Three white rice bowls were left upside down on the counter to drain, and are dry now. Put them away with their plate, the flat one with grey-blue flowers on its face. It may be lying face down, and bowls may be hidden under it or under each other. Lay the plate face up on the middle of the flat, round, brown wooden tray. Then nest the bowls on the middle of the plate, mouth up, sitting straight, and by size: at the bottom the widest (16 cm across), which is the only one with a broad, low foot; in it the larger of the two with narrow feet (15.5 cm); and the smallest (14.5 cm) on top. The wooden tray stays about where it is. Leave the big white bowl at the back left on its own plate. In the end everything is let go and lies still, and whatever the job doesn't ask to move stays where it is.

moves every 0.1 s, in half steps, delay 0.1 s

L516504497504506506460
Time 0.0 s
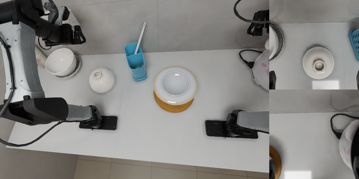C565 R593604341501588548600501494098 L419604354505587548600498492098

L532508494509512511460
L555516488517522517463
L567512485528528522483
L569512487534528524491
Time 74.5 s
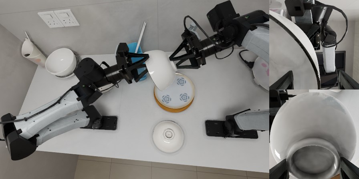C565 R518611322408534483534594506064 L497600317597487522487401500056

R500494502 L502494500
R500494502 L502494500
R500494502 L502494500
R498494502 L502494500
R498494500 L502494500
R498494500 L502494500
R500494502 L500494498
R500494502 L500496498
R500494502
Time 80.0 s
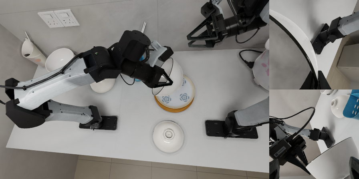C565 R531599334404528494524589540088 L514615303577563491540441430006

R508550497485500483500 L510522505543520537495
R508550499485500483500 L509524507543522537495
R508550499485500483500 L505524510541522537495
R508550499485500483500 L503524512541522539495
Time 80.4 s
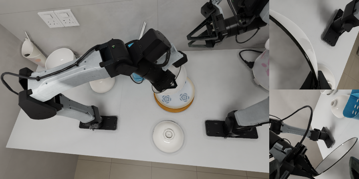C565 R531599334404528494524589540088 L517619302562578493541460418006

R508550499485500483500 L499526512541522539495
R508550499485500483500 L497526512541522541495
R508550497485500483500 L493528515541522541495
R506544498485500485500 L491528519541522543495
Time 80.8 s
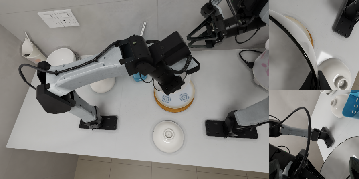C565 R531600334404529494524589538088 L521624302547588498535480409006

R506532496491498487500 L489530521541524545495
R506522496493500490500 L487532521543524545495
R506520496495500490500 L483536519541524547496
R504518496497500490500 L477540518540524549496
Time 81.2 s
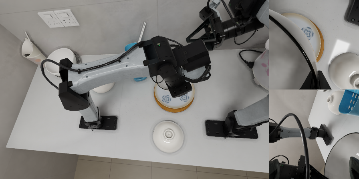C565 R531603334405530493526590535088 L524629302530595506525498403006

R504518496497498490500 L477550518538526551495
R506518496495500490500 L477556518538526551495
R506518498497500492500 L473538518533520542495
R504518498497500492500 L471532518526514530495
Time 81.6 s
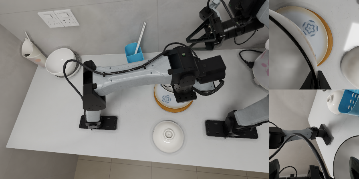C565 R531603334405531493527590535088 L526639302513598514511512401006

R504518496497500492500 L469522520523508520495
R504518496497500492500 L469522522521506517495
R504516498497500492500 L471528520519504517495
R504516498497500492500 L475522518519504515495
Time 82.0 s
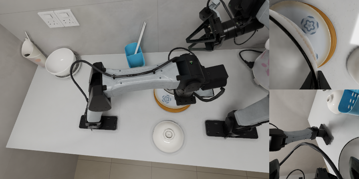C565 R531603334405531493527590534088 L526645302507598516506516401006

R504516498497500492500 L479516518519504513495
R504516498497500492500 L479516518519504513496
R504516498497500492500 L477518518519504515496
R504516498497500492500 L475520518519502515495
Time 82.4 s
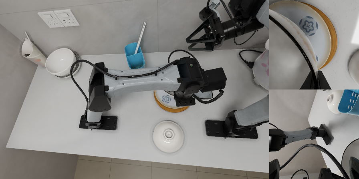C565 R531603334405531493527590534088 L526647302507598517504517402006

R504514498497500492500 L475520518517502515495
R504510500498500494500 L473516518517502515495
R502506500 L473510518517502515495
R502504500 L473506518517502515496
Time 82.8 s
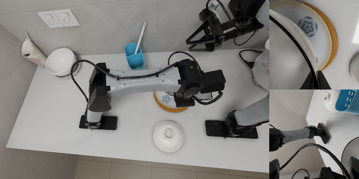C565 R532605334406533492529590534088 L526649302507598518504517402006

L473504518517502515496
L473504518517502515496
L473504518517502515496
L473504518517502515496
L473504518517500515496
L473504518517500515496
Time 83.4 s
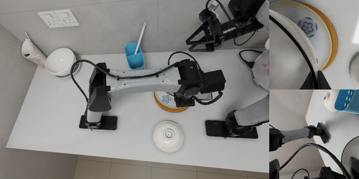C565 R532605334406534492530590533088 L526650302507598518504518402006

L473504516515500515496
L473502514515500513496
L475500514513500513496
L475500514513500513496
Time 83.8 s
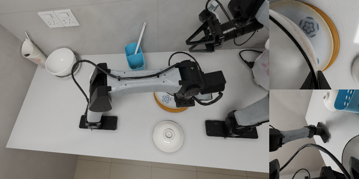C565 R532605334406534492530590533088 L526650302506598519503519402006

L475500514513500513496
L475500514513500511496
L475498514513500511496
L475498516513500511496
L475498516513500511496
L475498514513500511496
L475498514513500513496
L473498514513500513496
L475498514513500511496
L477498516513500511496
L477498516513500511496
L475498514513500511496
L475498514513500511496
L475498514513500511496
L475498514513500513496
L475498514513500513496
L477498514511500511496
L481498511511500509496
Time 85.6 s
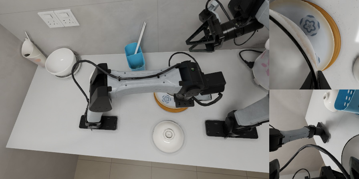C565 R532605334406534492530590533088 L526650302505598520503520402006

L483498511511500509496
L483498511511500509496
L483498511511500507496
L483498511509500507496
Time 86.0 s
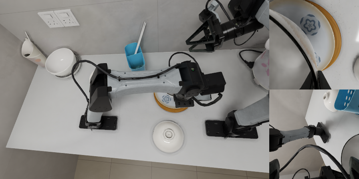C565 R532605334406534492530590533088 L525650302504598521503521402006

L483498511509500507496
L483498511509500507496
L483498511509500507496
L479508514513500509496
L477518514517500509496
L475522516519500509496
L481516515519498507496
L491500517518498501496
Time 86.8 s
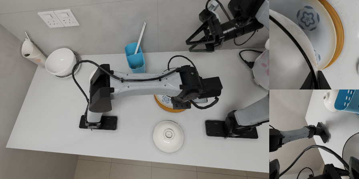C565 R532605334406534492530590533088 L522655302499597523501523403006

L495496516516498499496
L491502517514498499496
L491504515512496501496
L489504513512496501496
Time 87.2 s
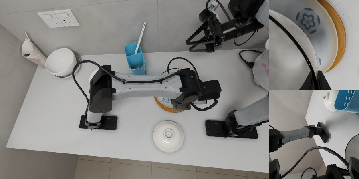C565 R532605334406534492530590533088 L523658303500597525500525403006

L493496515512496499496
L491494515512496501496
L491488513510496501496
L489488513510496501496
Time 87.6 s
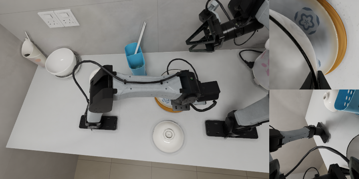C565 R532605334406534492530590533088 L523659303501597525500525403006

L489488513510498501496
L489488513510496501496
L489488513510496503496
L489486513510498503496
L489486513510498501496
L491486513510496501496
L491486513510496501496
L489486513510498501496
L489486513510498501496
L491492515512496501496
L489496515514494499496
L489500517514494499496
L489500515514494499496
L493494515512496499496
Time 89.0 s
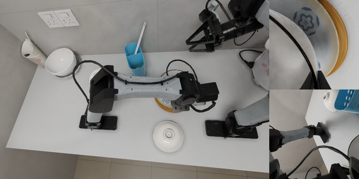C565 R532605334406534492530590533088 L523661303501596527501527404006

L491492513510496499496
L489492511508496501496
L489492511508496501496
L487492511508496501496
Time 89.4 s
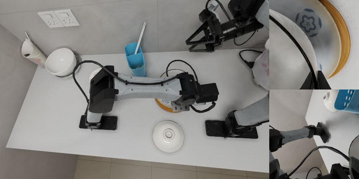C565 R532605334406534492530590533088 L523661304502596528501528404006

L487492511508496501496
L487492511508496501496
L487492509506496502496
L487492509506496502496
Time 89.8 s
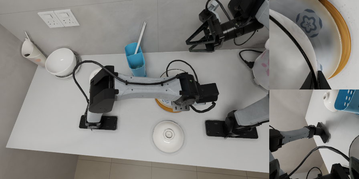C565 R532605334406534492530590533088 L523661304502596529501529404006

L487492509506496502496
L487492509506496502496
L487492509506496502496
L486492507506496502496
L488492507
L490490505
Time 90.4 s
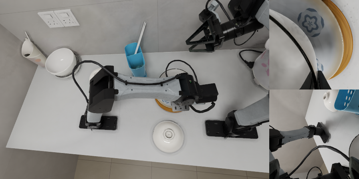C565 R532605334406534492530590533088 L523662304502595530502530405006

L494490504
L494490502
L494490502
L494490502
L494490502
L494490502
L494490502
L494490502
L494492502
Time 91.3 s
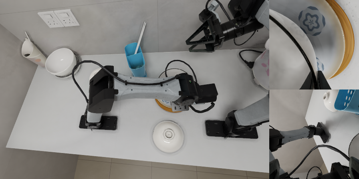C565 R532605334406534492530590533088 L522662304501595530503530405006

L498492502
L500492502
L502494502
L504496502
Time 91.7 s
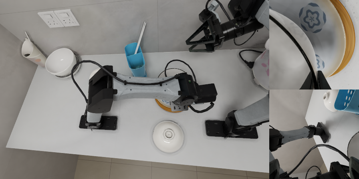C565 R532605334406534492530590533088 L521661305500595531503531405006

L504496502
L504496502
L504496502
L504496502
L504496502
L504496502
L504496502
L504496502
L504496500
L506496498
L508494497498502498496
L512498493496504498496
L515502489494504496496
L515502489494504496496
L513504491494504496496
L513506491494504496496
L513506491494504496496
L513506491494504496496
L511506491494504498496
L511506491494504498496
L511506491494504498496
L513506491494504496496
L513506491494504496496
L511506491496504496496
L509506491
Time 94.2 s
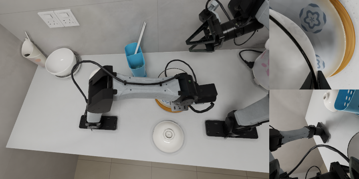C565 R532605334406534492530590533088 L522661305501595531503531405006

L509506491
L507506491
L506506494
L506506494
L506506494
L506506494
L506506494
L506506494
L504506494
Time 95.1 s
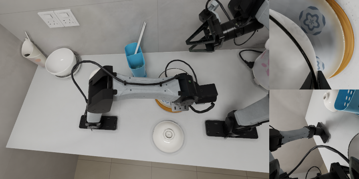C565 R532605334406534492530590533088 L522661304502595531502531405006

L504506494
L502504496
L500504498
L500504498
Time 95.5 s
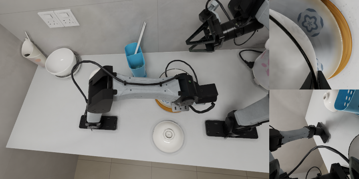C565 R532605334406534492530590533088 L523661304503595530502530405006

L500504498
L500504498
L500504498
L500504498
L500504498
L500504498
L500504498
L500504498
L500504500498500502540
L500504500498500502540
L500504498498500502538
L498506498498500502513
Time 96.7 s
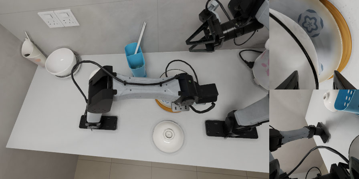C565 R532605334406534492530590533088 L523661304503595530502530405046

L498506498498500502507
L498508496
L496508496
L496508496
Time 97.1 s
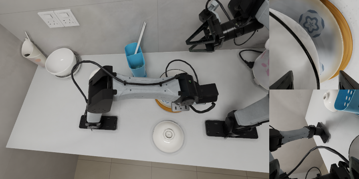C565 R532605334406534492530590533088 L523661304503595531502531405056

L496508496
L496508494
L493480484494500504500
L492454474494500504500
L457430491488490507500
L417424512481480509500
L388442530479474514500
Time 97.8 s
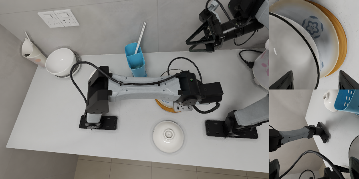C565 R532605334406534492530590533088 L524653302506595530502530405056

L387460542479472514500
L391486540479474516500
L417506522479480516500
L421508520479482514500
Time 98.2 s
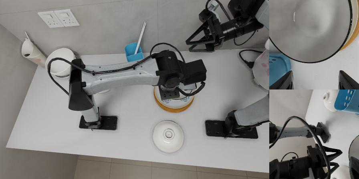C565 R532605334406534492530590533088 L510642311503597526514525404056

L421504522479482510500
L410498528478480508500
L425498521482484507500
L425500517482486507500
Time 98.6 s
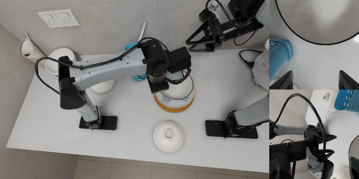C565 R532605334406534492530590533088 L500640317500598521524521405056

L423506517480486507500
L409508524478482508500
L425506517480484505500
L427504511480486505500
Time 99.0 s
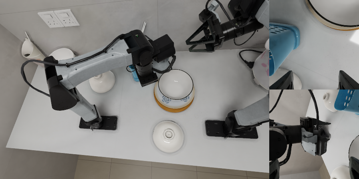C565 R532605334406534492530590533088 L489638324498598519533518407056

L425508511478486504500
L413508516478482504500
L427508511480484503500
L430508505480488503500
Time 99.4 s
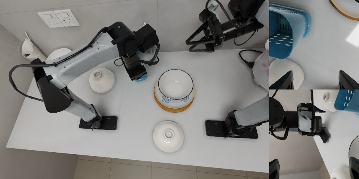C565 R532605334406534492530590533088 L478636330498599516542515411056

L428512505478486502500
L413512512478482502500
L430512505480486499500
L434510501480488499500
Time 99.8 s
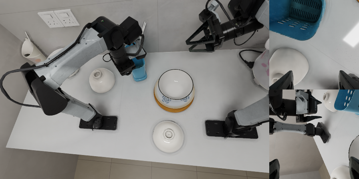C565 R532605334406534492530590533088 L466635335497599513551513415056

L432514499478488498500
L418514506478482496500
L434514499480486497500
L438514496482488495500
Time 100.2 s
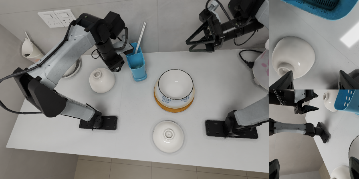C565 R532605334406534492530590533088 L454634339496599510560510421056

L436516497481488493500
L422518501481484493500
L440516498483488493500
L446520496483490491500
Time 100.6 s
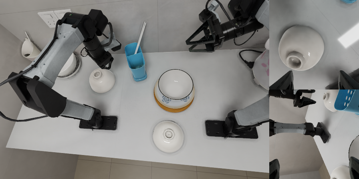C565 R532605334406534492530590533088 L442634343496600508568509427056

L442524496483488491500
L434526499485484491500
L446524498487488491500
L470538496487494491500
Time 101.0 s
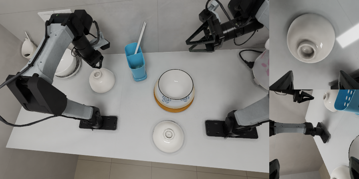C565 R532605334406534492530590533088 L430635345496600506574507433056

L484546497489498489500
L492552497489498489500
L494546498491496489500
L498540500493496488500
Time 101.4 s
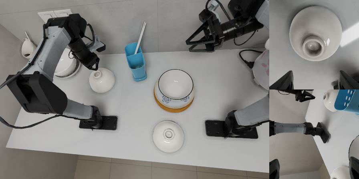C565 R532605334406534492530590533088 L425639345495600504575506435056

L502536500493496488500
L502536498493498488500
L502534498491498489500
L502536496491496489500
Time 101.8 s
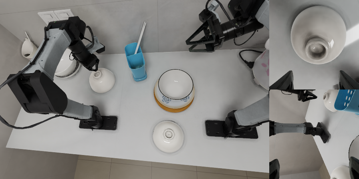C565 R532605334406534492530590533088 L423642346496600505576506435056

L502532496491496489500
L506530494491496489500
L508524493491498489500
L511524491489498489500
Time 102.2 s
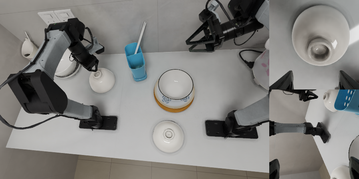C565 R532605334406534492530590533088 L422644346496600506577507436056

L511522489489498489500
L511522489489498489500
L511522489489498489500
L511522489489498489500
L511522489489498489500
L511522487487498489500
L507520489489498491500
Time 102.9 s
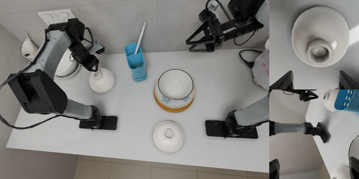C565 R532605334406534492530590533088 L422644346497600505577506436056

L505514492492498495500
L504510494494498496500
L504508494496498496500
L504508494496498496500
L504508494496498496500
L504506496
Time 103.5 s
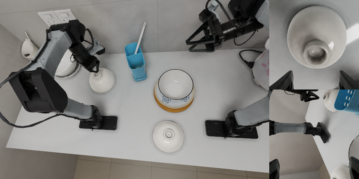C565 R532605334406534492530590533088 L423646346499600503577503436056

L504506496
L502506496
L502506496
L502504498
L502504498
L502504498
L502504498
L502504498
L502504498
L500504498
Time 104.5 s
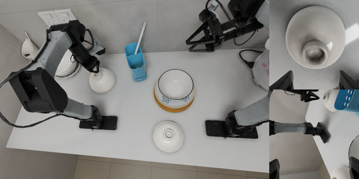C565 R532605334406534492530590533088 L423646345500600503577502436056

hold
hold
hold
hold
L498524498496500500523
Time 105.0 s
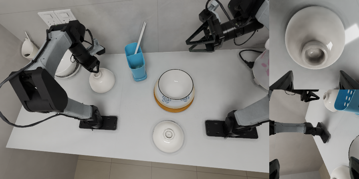C565 R532605334406534492530590533088 L423646345500600502577501436056

L496540498496500500523
L494546502498500500512
L497538508
L497530514506502500500
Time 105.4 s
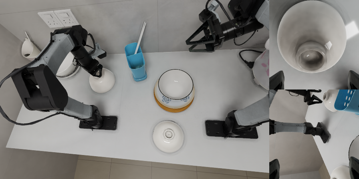C565 R532605334406534492530590533088 L423652344500600498578498437078

L499524514506502500500
L499522512
L499514510
L501512508
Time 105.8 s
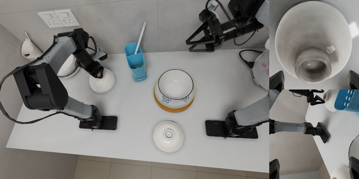C565 R532605334406534492530590533088 L422657344501600499578499437078

L501512508
L500516506
L500514506
L500512506
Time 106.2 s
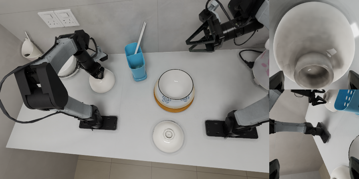C565 R532605334406534492530590533088 L422659344501600499578499437078

L500506506
L500504506
L500502504
hold
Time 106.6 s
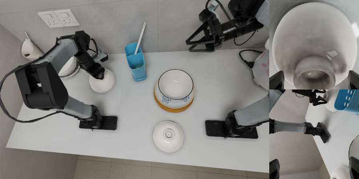C565 R532605334406534492530590533088 L422660345501600500578499437078

hold
hold
hold
L500500502500502500460
L500500502500502500460
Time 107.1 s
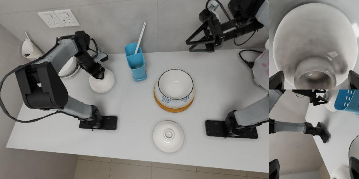C565 R532605334406534492530590533088 L422660345501600500578500437069

L500500502500502500460
L500500502500502500460
L500500502500500500460
L500498502500500500460
